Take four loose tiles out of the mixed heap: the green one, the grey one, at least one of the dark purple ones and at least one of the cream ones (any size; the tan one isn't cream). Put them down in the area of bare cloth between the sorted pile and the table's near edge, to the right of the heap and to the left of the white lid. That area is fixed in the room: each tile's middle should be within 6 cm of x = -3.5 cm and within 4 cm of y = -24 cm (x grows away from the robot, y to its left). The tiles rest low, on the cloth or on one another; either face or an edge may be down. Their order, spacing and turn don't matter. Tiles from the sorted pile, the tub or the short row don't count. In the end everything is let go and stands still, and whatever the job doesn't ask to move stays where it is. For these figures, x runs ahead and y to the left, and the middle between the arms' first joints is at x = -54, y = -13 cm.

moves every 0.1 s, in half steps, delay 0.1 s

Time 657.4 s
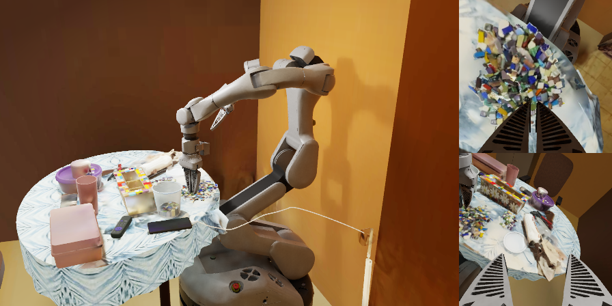C520 R460647760425561474441458569119e549617850 L455698662502600500575499434010e522565642

L496476499
L498490499
L501496498
L499496497
L497496497
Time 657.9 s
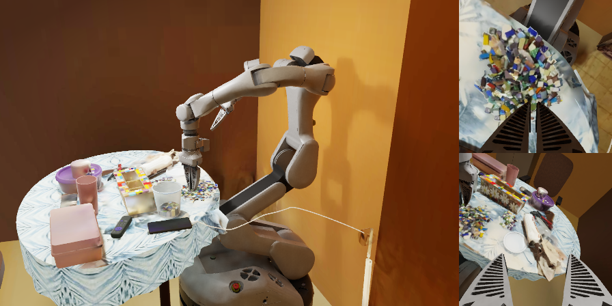C520 R460647760425561474441458569119e549617850 L455694662502600500575499434010e522563642

L499496497
L499496497
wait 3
L493502521e493504514
L476508578497502501500e475512551
L465518655e458524598
L480528716497502501500e457534631
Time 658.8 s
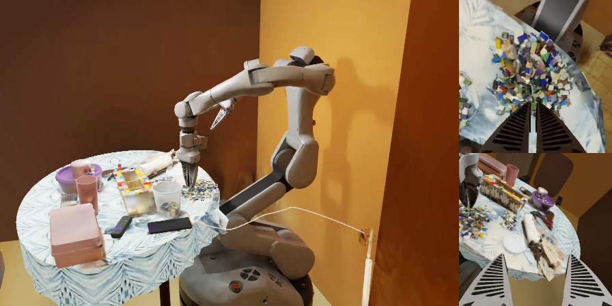C520 R460647760425561474441458569119e549617850 L450694677501600499575499434010e519565651

L507532739500504500500e469536640
L532528718e483534624
L534520648501502496500e495524585
L523514566e499512538
L507506515
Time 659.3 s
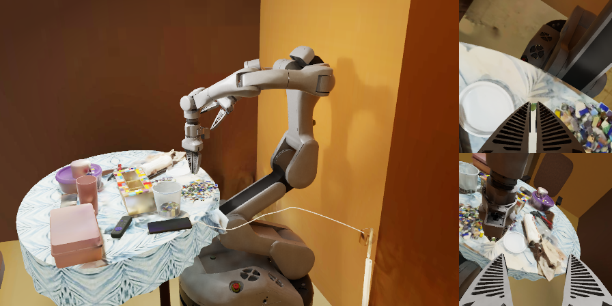C520 R460647760425561474441458569119e549617850 L453699719501600500575499434010e514571675

L503504503
L501504503
L502504501
L504504501
hold
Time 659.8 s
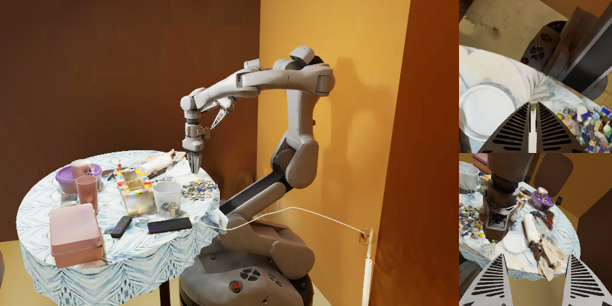C520 R460647760425561474441458569119e549617850 L453699719502600500575499434010e514572676

hold
L500504500
L498506499
L498508499
L498508499
L496510499
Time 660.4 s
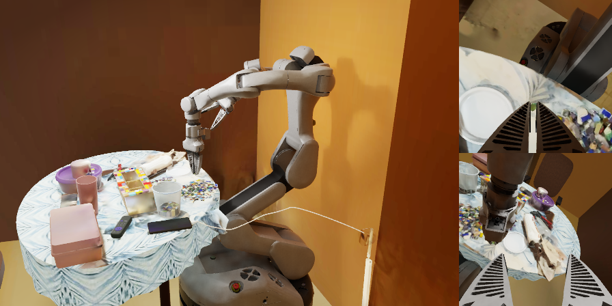C520 R460647760425561474441458569119e549617850 L454700719502600500575498434010e514572676

L496510499
L496510501e501496509
L496506501e500494511
L500500500500500500500
L500500500
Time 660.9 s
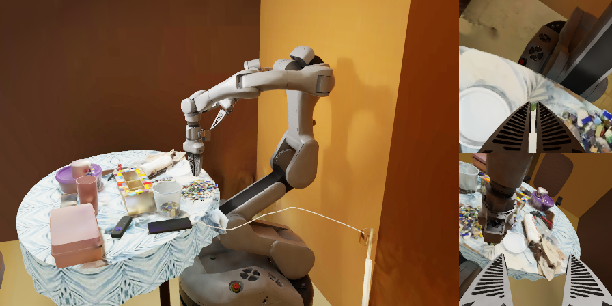C520 R460647760425561474441458569119e549617850 L454701719503600500575498434010e514573677

L499492496
L499490497
L497492497
L497496497
L497496497
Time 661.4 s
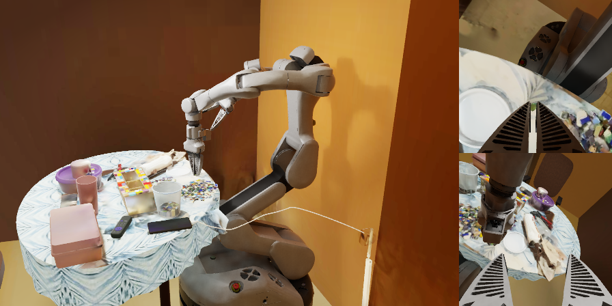C520 R460647760425561474441458569119e549617850 L455701719503600500575498434010e514572676

L497496497
L499498497
L498498499
hold
hold
hold
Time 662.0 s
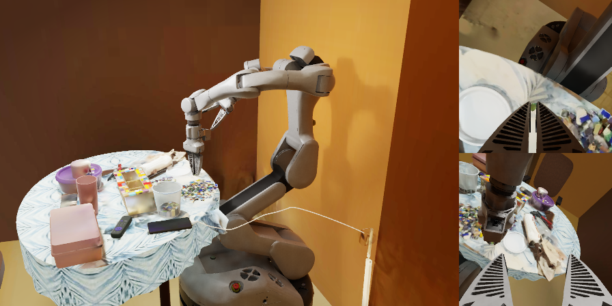C520 R460647760425561474441458569119e549617850 L454701718502600500575498434010e514572676

hold
L500500500500500500514
L500500500500500500511
L500500500500500500506
hold
hold
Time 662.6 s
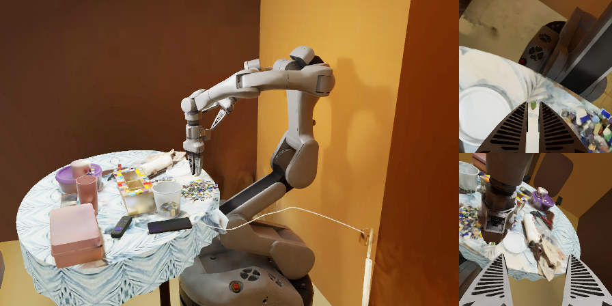C520 R460647760425561474441458569119e549617850 L454701718502600500575498434021e514572676

hold
L500488500
L500476500
L500470500
L501470498
L501470498
L499482497e505478510
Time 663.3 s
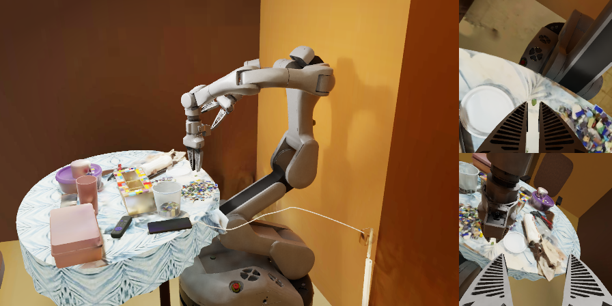C520 R460647760425561474441458569119e549617850 L454694719502600500575498434021e514568675

L499494497e503486514
L493496502
L497500503
hold
hold
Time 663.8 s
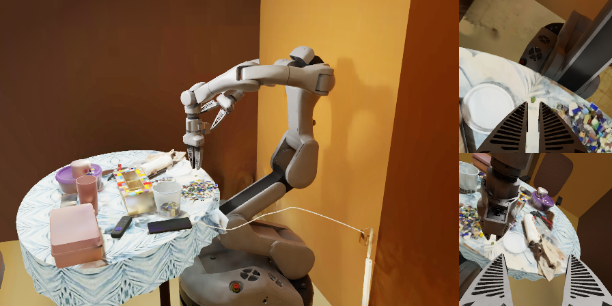C520 R460647760425561474441458569119e549617850 L454693718503600499575498434021e515566676

hold
hold
L494500498500502500500e500502500
L480500491501508504500e499502496
L463500478500514511500e499500485
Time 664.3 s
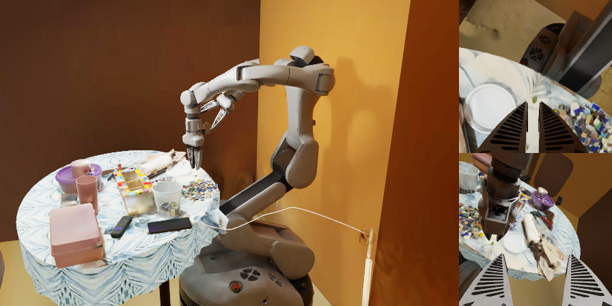C520 R460647760425561474441458569119e549617850 L453693719502600500574499433021e515566676

L446500468501522515500e500498477
L440498459500528517500e499498472
L441496451502532518500e501496467
L450496444501536515500e501496462
L462496435497540514500e503496461
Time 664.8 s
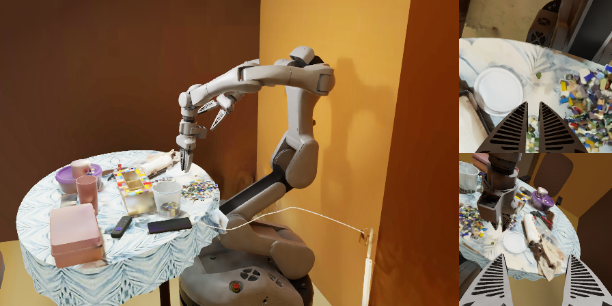C520 R460647760425561474441458569119e549617850 L440693710488599503555509417021e515566670

L480502427497540509500e504496459
L502506418495540502500e504496459
L520508409495538496500e506498460
L538512405495536492500e506498460
L551514401493532489500e507496462
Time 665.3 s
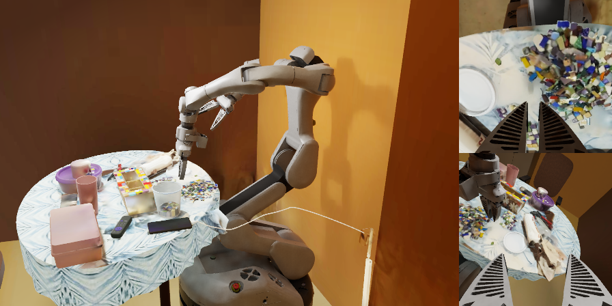C520 R460647760425561474441458569119e549617850 L441695689487599504518506402021e516565660

L559512402492526487500e508496465
L561508407493520485500e507498469
L556506420492516487500e507498475
L544504437493510489500e505498481
L527500461498506493500e504498489
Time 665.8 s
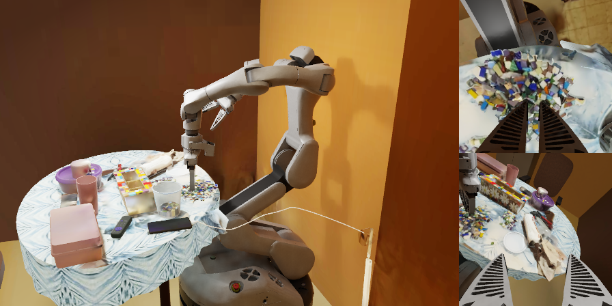C520 R460647760425561474441458569119e549617850 L456697670500600500500500400021e517565654

L510500478e502500494
L500498489
L496498492
L498500493
L498500493
L498500495
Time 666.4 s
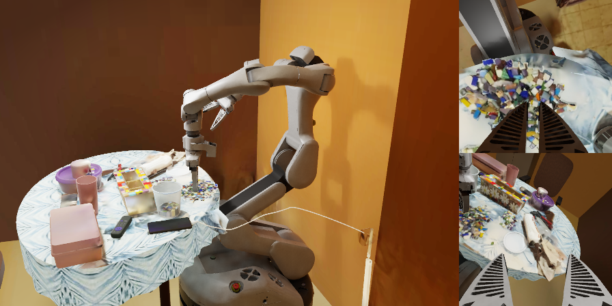C520 R460647760425561474441458569119e549617850 L457697667501600500499500400021e518565653

L497500497
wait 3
L498504499
L500506500
L501510503
L501510503
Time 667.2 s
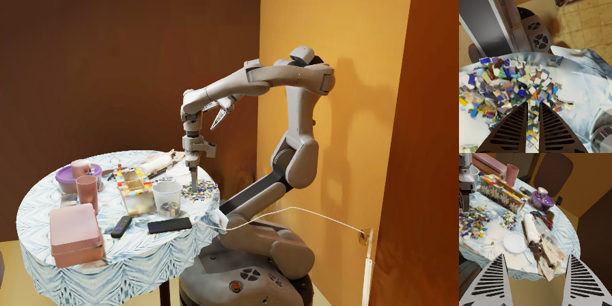C520 R460647760425561474441458569119e549617850 L457698666501600499499499400021e518565653

L501510503
L501510503
L501512504
L501512504
L501510503
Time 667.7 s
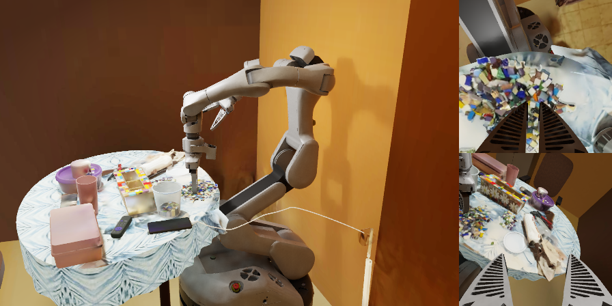C520 R460647760425561474441458569119e549617850 L457700666501600499499499400021e517566653

L501510503
L501510503
L501508503
L501504503
L499504502
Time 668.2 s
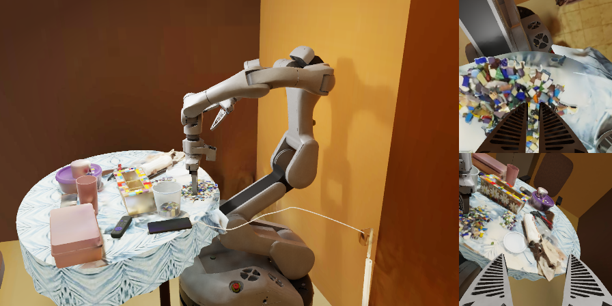C520 R460647760425561474441458569119e549617850 L457701666501600499499499400021e517567653

L499504502
hold
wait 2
L501500503500500500495
L501500503500500500495
L500500500498500499495
